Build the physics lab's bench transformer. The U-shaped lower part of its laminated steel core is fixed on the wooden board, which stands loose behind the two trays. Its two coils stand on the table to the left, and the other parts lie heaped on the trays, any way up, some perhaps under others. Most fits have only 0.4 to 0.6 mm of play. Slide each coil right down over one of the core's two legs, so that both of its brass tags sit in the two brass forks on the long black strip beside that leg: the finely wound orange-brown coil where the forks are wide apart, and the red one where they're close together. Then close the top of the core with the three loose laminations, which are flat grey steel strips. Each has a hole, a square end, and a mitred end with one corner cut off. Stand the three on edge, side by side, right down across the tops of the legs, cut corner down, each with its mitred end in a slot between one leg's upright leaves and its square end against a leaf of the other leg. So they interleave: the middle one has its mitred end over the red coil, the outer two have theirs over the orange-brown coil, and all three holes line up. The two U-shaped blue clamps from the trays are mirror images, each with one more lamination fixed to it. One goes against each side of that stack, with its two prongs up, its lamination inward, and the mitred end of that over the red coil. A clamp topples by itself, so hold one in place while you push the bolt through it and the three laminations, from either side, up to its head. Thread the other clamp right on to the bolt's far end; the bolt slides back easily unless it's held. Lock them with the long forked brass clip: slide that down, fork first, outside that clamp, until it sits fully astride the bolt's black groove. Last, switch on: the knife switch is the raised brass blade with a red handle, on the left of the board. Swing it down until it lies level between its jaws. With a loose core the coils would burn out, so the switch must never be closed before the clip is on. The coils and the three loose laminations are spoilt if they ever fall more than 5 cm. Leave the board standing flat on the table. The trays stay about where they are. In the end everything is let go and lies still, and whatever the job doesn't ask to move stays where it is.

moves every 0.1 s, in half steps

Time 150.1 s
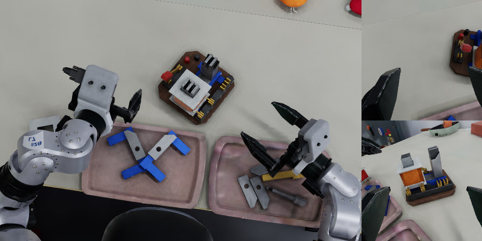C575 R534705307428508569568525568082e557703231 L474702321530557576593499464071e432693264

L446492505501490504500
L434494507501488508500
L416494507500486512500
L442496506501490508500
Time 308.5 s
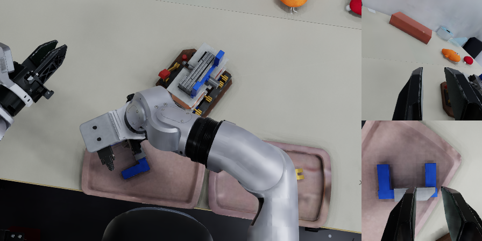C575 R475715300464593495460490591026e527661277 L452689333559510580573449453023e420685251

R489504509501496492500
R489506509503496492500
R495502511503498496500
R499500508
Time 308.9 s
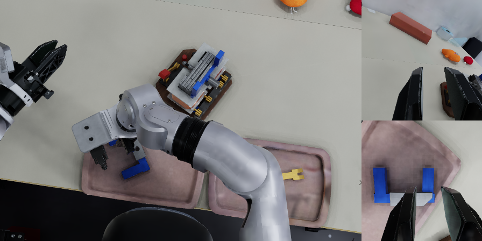C575 R473716300467594494458491590026e523662277 L452689333559510580573449453023e420685251

R503498506
R501498504
hold
hold
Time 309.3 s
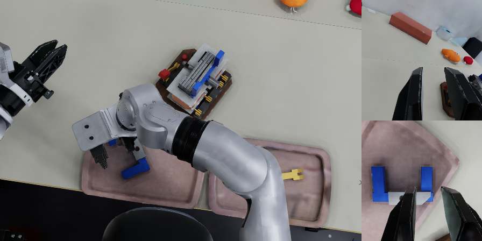C575 R473716301468594495458491590026e523662277 L452689333559510580572449453023e420685251

hold
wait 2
R492528497498500498500
R485550496
R488546498
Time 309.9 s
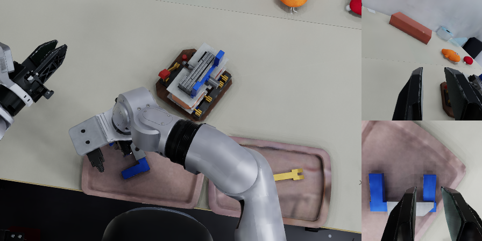C575 R471721300469595493457492590026e520665276 L452689333559510580572449453023e420685251

R494534503
R492534501
R492532499
R496524501
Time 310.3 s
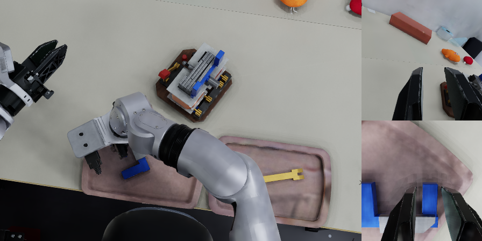C575 R469726300469595493457492590026e518668276 L452689333559510580572449453023e420685251

R500512502
R502508500
R502506498498500500474
R502506498498500500474
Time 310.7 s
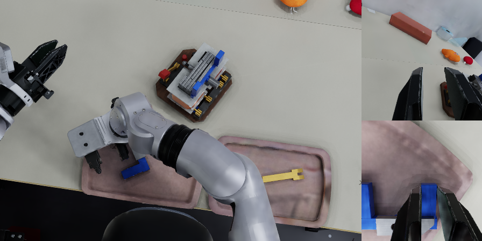C575 R469727300468595494457492590016e517669275 L452689333559510580572449453023e420685251

R502506498498500498485
R502506498498502498485
R502506498498502498485
R502492498
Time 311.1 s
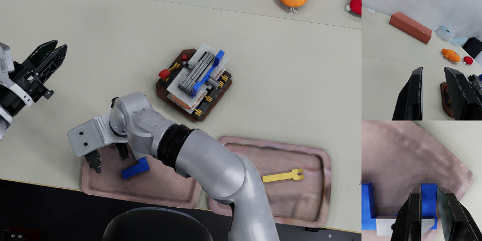C575 R469727300469595494458492590016e517668275 L452689333559510580572449453023e420685251

R502478498
R502466498
R496456499
R494468497
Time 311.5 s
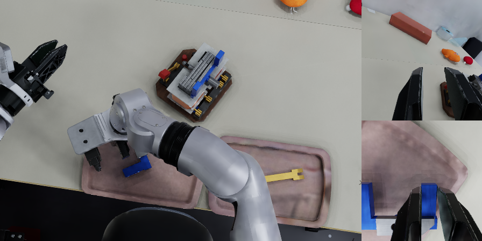C575 R470723300470595494458493591016e518666276 L452689333559510580572449453023e420685251

R494480497
R494488499
R494488501
R494490501
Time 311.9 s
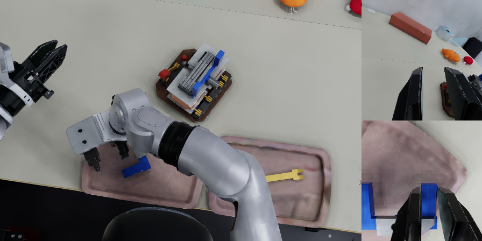C575 R470722300470595494458493591016e518666276 L452689333559510580572449453023e420685251

R494490501
R496492501
R498494500
hold
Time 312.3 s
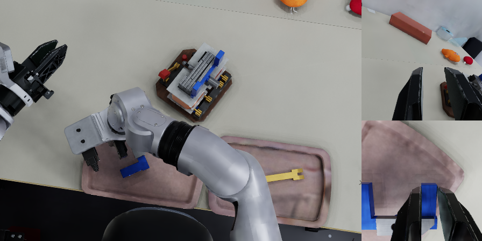C575 R469721300469595494458493591016e519665276 L452689333559510580572449453023e419685251

hold
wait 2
R511488507499504510490 L486500474498510498500
R522474511496508519490 L475500449494518499500
R528466514495510525490 L469498429495518493500
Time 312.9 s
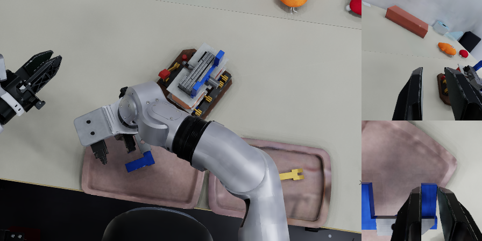C575 R473718303463593495463491592016e524664277 L449690327564513576569448450023e418682247

R521466507493510527490 L474490425498516488500
R517466508495508527490 L483484430502514486500
R515464510497510527490 L499486432506504483500
R514462512500510528490 L513496430507496477500
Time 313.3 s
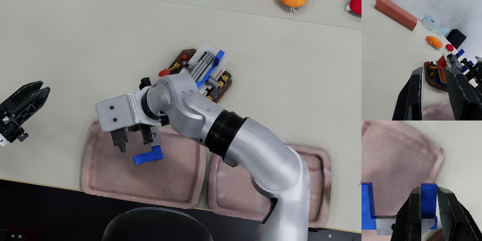C575 R478712305451587496470488595016e533664277 L446690315569509572562442447023e416681238

R512462513499510526490 L520498433509492477500
R510460513501510526490 L531504446506490481500
R508458515502512528490 L544518450502488484500
R508460517501512526490 L548526453498488484500
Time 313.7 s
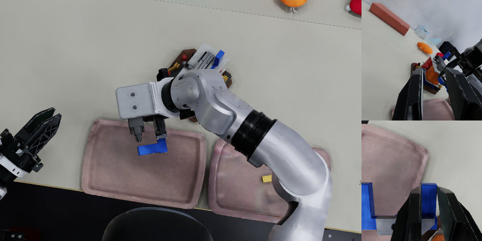C575 R482705309437578502482483597016e542664276 L452692304564496577556435449023e421688224

R504460518504512528490 L555538455492490487500
R503458520506514528490 L559544458489490489500
R502460518507514525490 L558546462487492492500
R496458519510516527490 L560546464485494492500
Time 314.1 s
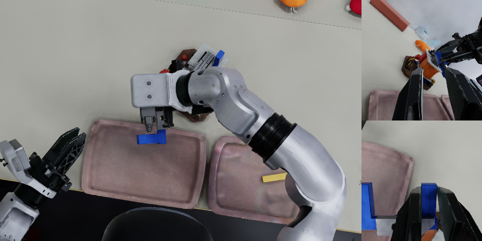C575 R483700313428569509492479597016e546664274 L460697298559495580555429455023e428693216

R493456521510520529490 L560548464483496494500
R492468515507514521490 L543536472485498496500
R483474512509516519490 L524522483490500497500
R479480511509522519490 L511512491494500499500
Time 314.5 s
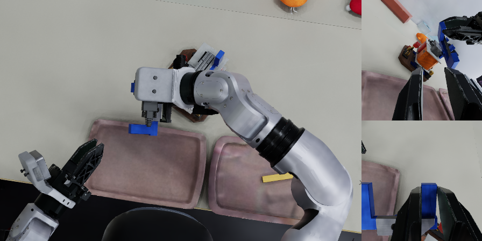C575 R482694316421557522508473596016e549666273 L467702295558499582554426461023e432695213

R472490504508522517490 L509508491
R467500498506520513490 L507508491
R469510492503516508490 L507506491
R474512489501510504490 L505506493
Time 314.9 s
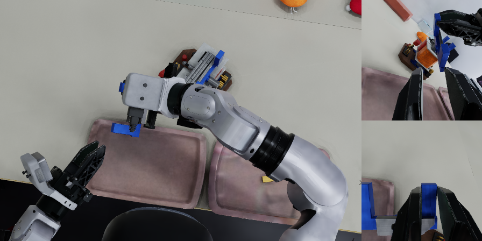C575 R477695316421552533520471593016e548670273 L468703294558500582554425462023e432695212

R483512490500508502490 L503502496
R485510492500506502490
R485508490498504502490
R485508492498504502490
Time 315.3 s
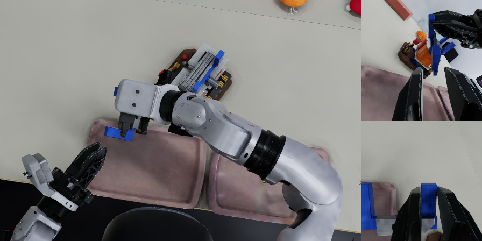C575 R475697315423552536524471593016e547671273 L468703293558500582554425462023e433695212

R487508492498504500490
R487508492
R491504493
R493500495
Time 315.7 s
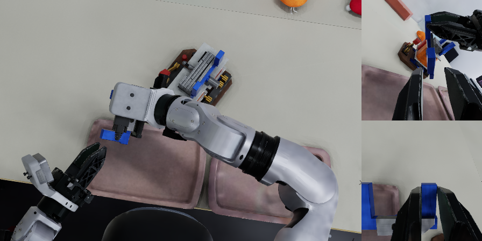C575 R473698314424553537525471592016e546672273 L468703293558500582554425462023e433695212

R496500497
R496500497
R496500497
R498500496
R498498496
hold
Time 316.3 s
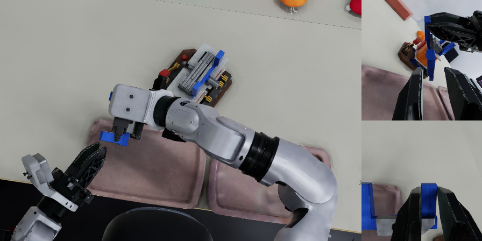C575 R473699314423553537525471593016e546672273 L468703293558500582554425462023e433695212

hold
hold
hold
L507502511
L513502521500498498500
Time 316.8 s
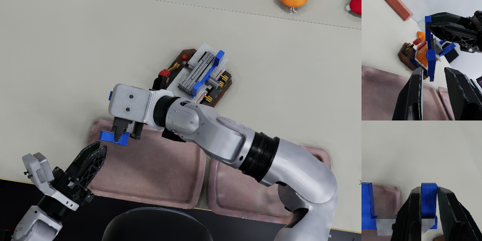C575 R473698314423552537525471593016e546672273 L468703294557500582554425462023e433695212

L515504524498498498500
L510508515
L509506511
L510504513
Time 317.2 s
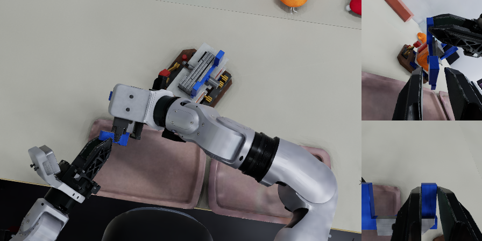C575 R473698314423552537525471593016e546672273 L471703297556500583554424463023e434698215

L512502515
L509504511
L507504511
L508504513
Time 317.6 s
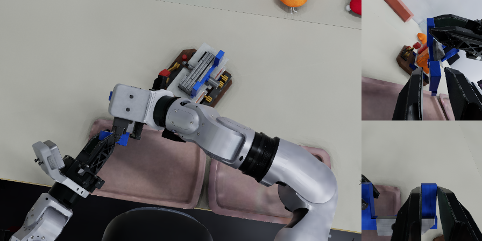C575 R473698314423552537525471593016e546672273 L472703299556500583554424464023e434699218

L507502509
L504502503
L502502502500500502477
L502500502500500500477
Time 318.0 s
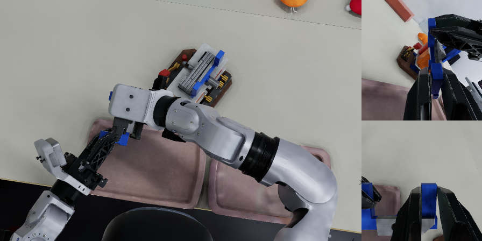C575 R473699314423552537525471593016e546672273 L472704300556501583554424464010e434700219

L502500502500500500490
L502500500500500500492
L502500500500500500492
L500500500500500500492
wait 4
R498500500500502502514
R498500500500502502509
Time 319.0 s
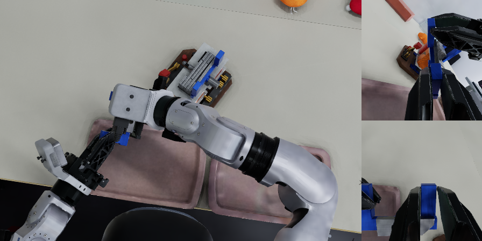C575 R473698314423552538526471592021e546672273 L473704300556501583554424464009e434700219

R500500500500500500506
R502504500
R502504500
R502502502
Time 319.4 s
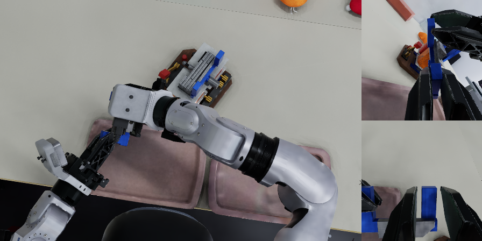C575 R473698313423551537525471592024e547672273 L473704300556501583554424464009e434700219

R512496496
R523490493
R544484480502504504500
R559484474505506507500
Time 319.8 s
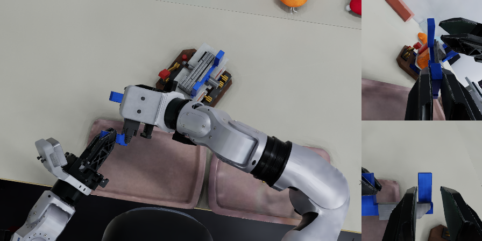C575 R479697313424552540528471591024e551672271 L473704300556501583554424464009e434700219

R547488474505504507500
R543486474507504509495 L501496508501502506492
R553488475507506511495 L502494516500506512492
R571492475507510511500 L503492522498506516492
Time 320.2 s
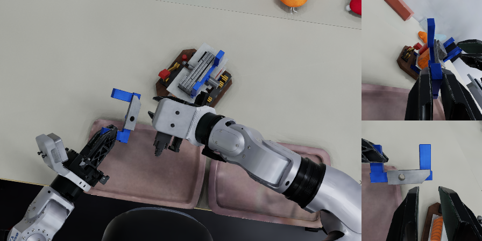C575 R491697309425547546535469589020e562673262 L473703302558503581557427462009e432700222

R540490481507504509500 L502494514497504510492
R538488483507504511500 L503490522498506516492
R552490483506506513500 L507486535499508526492
R547494488505506509500 L504488530501508522492
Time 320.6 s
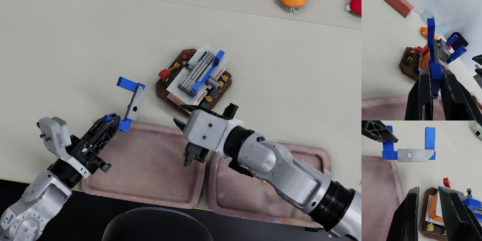C575 R501696306425542551542470586020e569672253 L475701306562510578563435458009e428699230

R535488489507502509494 L504492532499506524492
R539492489505502509494 L505492540498506531492
R552496493501506510494 L514484549503510536492
R544492494501506510500 L516490546501510538492
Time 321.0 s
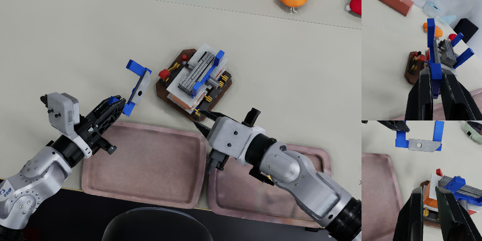C575 R509696305425537554546470584013e573670245 L477697313564520574572449452009e426696242

R538494499501506510500 L522496546501508538492
R536498499499506508500e507502473 L526498547503506538492
R533500504497504508500e505506479 L530506544505504536492
R533498508497506506500 L528510543507502535492
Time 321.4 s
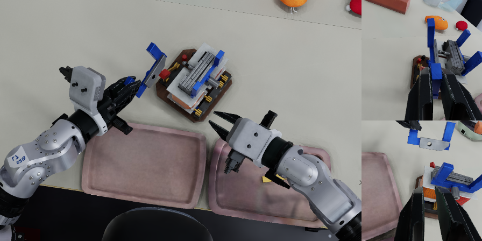C575 R515696305425534556550474583012e574670241 L484696321563531571578467446009e427693256

R530498510497506506495 L523512537508500531492
R527504509495506507495 L521510534507500525492
R526506511493506507500 L525514537508500527492
R524508513491506507500 L532516544510500529492
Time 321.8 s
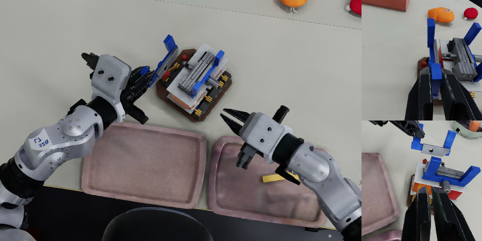C575 R519696307425533558553477582005e574670240 L490698326560538571580483442009e432691264

R520512516491506507495 L530522544508502529492
R518514516489506507495 L524526541506502528492
R516522528485506508500 L519514524504502518492
R513532539479508511500 L521504507503500510492
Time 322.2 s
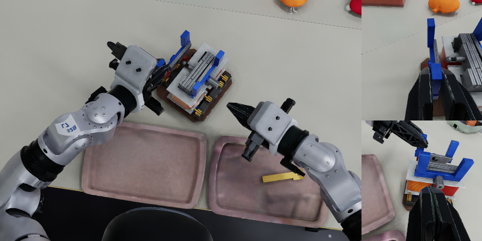C575 R521698311425532558556485581000e573673242 L495703330556544570579495439009e437690270

R512532529483506506500 L512494502504498503492
R509534525484506504500 L505486507504498501492
R503532524486506504500 L499484510506496501492
R499532524486504504500 L499484510506496501492
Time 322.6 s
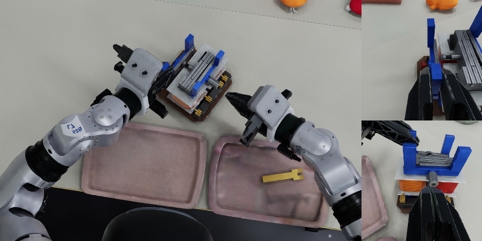C575 R521702316425533557559493581000e571676247 L497704329556545569579496439009e438691271

R503530520486504500500 L499482510506498499492
R504524516490504499500 L499482510
R501518510492502499500 L499486508
R495514509 L497490508
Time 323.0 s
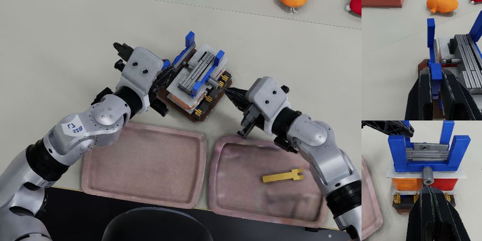C575 R520705319426536557560499580000e569679250 L497703330556544571579497439009e439691271

R491512509 L497494506
R493514507 L498496502
R493512507
R497508504
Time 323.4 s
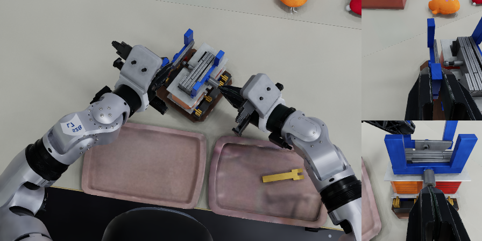C575 R518707321425536556560500580000e568680252 L497702331555544571580497440009e439690271

R500506502
R502504500
hold
hold
R498502500 L500498498500498502492
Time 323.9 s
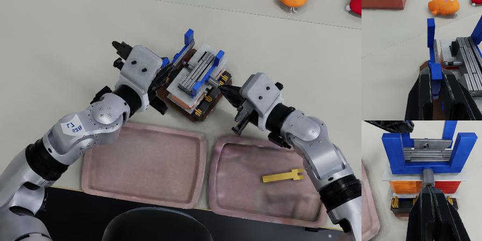C575 R518707321426537556560500580000e567680252 L497702331555543571580497440009e439690271

R496502502 L499494496502498502492
R494502503498500502500 L501494494
R497504504 L505494493504500501492
R498502502 L503498496
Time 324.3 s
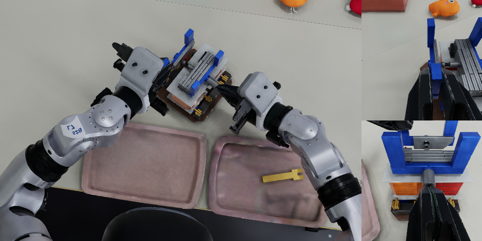C575 R518708321426537556560501580000e567680253 L497700330554542573580499440009e439690271

L502502498
L502506498
L502504498
L502504498
L500504498
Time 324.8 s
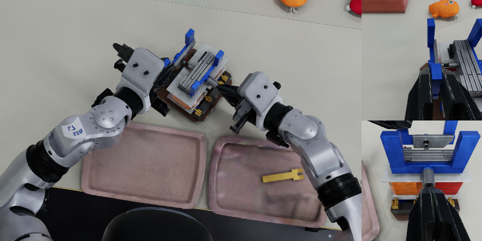C575 R518708321426537556560501580000e567680253 L497700330554542573580500440009e439691271

L500504498
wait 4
L502502500
L504500499
L504500498
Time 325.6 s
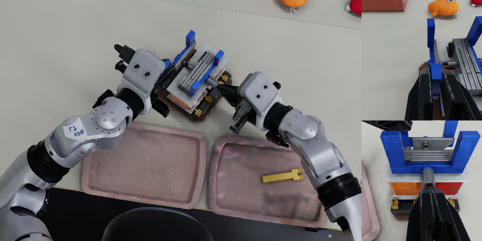C575 R518708321426537556560501580000e567680253 L497701329554543573580500440009e439691271

L504500498
L506500497
L506500497
L505500495
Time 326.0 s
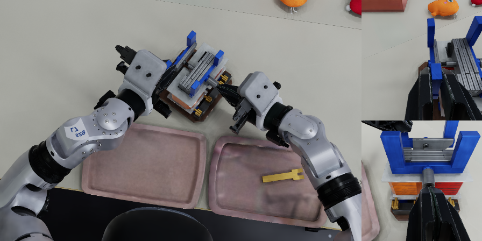C575 R518708321426537556560501580000e567680253 L498701329554542573581500441009e439691271

L507500495
L507500495
L504500498
hold
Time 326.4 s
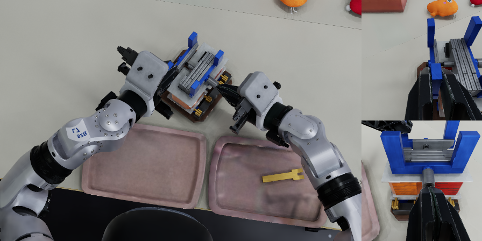C575 R518708321426537556560501580000e567680253 L498701329554542573580500441009e440691271

hold
L506500497
L507500495
L509498493
L511498493
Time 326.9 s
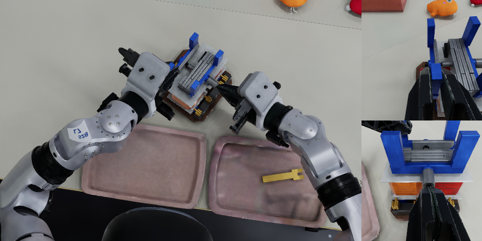C575 R518708321426537556560501580000e567680253 L499701328553542573581500441009e440692271

L513498492
L511498493
L511498493
L509498495
